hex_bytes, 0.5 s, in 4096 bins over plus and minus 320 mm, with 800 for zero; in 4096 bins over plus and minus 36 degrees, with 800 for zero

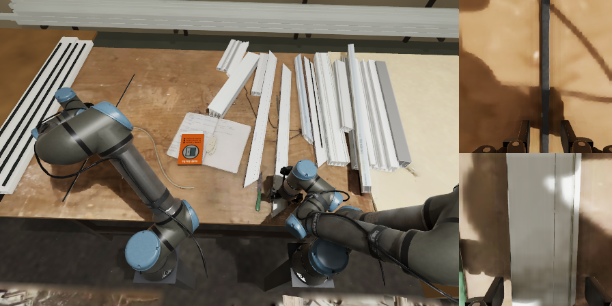R 244 1038 402, -9 100 1, 98 9 -16, 79. L -684 1043 748, 0 100 0, 99 0 -16, 33. Camera 1058, 1 84 54, 100 -1 0

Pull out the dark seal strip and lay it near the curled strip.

8007DE6817F97FB80000B8027FF689818815800007
